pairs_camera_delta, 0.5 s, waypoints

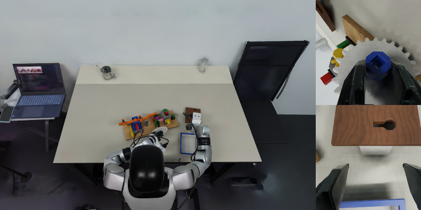R 218 138 1159, 5 5 100, 99 14 -6, 63. L 15 173 1115, 42 -17 89, -68 59 44, 24. Camera 1068, 2 -57 -82

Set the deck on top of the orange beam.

R: position x=-2 y=+0 z=+0 rotation rx=-0.1 ry=-0.3 rz=+0.0 grip=+1 | L: position x=+7 y=-7 z=-6 rotation rx=+1.3 ry=+1.1 rz=+0.7 grip=-24
